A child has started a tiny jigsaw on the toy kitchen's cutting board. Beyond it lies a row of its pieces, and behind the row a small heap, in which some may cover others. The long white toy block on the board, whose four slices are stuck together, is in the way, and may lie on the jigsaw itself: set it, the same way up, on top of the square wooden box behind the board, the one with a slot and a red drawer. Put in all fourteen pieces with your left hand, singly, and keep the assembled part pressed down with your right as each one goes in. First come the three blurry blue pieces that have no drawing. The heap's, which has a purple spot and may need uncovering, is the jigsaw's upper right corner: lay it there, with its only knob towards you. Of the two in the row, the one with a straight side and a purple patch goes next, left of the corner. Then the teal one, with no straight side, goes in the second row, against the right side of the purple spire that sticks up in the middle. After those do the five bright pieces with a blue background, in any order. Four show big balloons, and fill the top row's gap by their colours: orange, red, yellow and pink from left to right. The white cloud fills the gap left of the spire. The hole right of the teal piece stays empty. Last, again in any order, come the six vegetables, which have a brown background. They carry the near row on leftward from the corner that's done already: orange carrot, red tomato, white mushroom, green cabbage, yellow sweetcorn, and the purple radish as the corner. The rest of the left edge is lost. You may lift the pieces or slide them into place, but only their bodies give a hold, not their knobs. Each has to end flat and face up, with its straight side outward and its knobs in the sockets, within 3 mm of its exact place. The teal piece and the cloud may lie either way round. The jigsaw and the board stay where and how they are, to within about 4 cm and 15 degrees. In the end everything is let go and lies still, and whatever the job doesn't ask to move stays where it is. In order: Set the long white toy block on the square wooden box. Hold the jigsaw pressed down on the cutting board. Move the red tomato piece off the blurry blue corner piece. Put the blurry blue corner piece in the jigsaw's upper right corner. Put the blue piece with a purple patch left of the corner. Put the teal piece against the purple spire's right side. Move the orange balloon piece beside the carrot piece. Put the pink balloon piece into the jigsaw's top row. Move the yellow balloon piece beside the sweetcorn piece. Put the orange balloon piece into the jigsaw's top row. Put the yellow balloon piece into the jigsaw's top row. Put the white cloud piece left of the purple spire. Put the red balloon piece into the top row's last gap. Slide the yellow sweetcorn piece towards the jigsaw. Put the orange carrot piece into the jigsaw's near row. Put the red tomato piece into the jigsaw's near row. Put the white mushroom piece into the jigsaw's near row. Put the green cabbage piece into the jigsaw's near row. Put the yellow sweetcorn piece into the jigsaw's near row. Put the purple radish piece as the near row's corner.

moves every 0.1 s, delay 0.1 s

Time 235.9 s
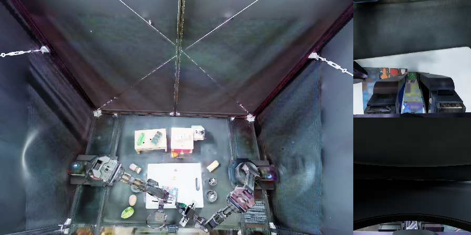C564 R502810257426539555441501420000 L489810254502599483600497494011

R502504501 L502496497
R502504501 L503496498
R503505501 L502497500
R503504502 L502497500
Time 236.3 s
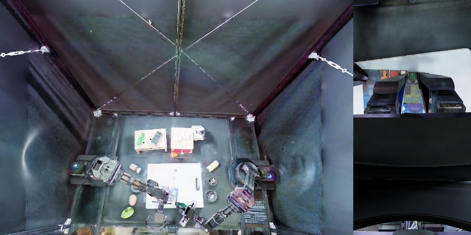C564 R502810257426539555441501420000 L489809254503599483600496494011

R503504502 L502498500
R502504501 L501498500
R502504501
R503504502
R503504502
R502504501
R502504501
R502504501
R503504502
R503504502
R502504501 L499502500
R502504501 L499504500
R502504501 L498504500
R503504502 L498504501
R502504501 L498504501
R502504501 L497504501
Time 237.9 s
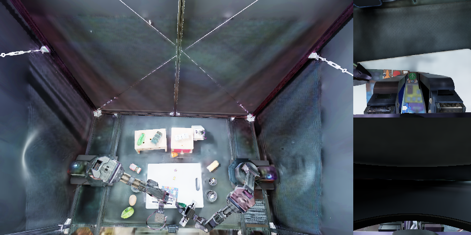C564 R502810257426539555441501420000 L490809253504598483600495494011

R503504502 L497504501
R502504501 L497504501
R502504501 L496504501
R503504502 L497503501
R503504502 L498503501
R502504501 L499502500
R502504501
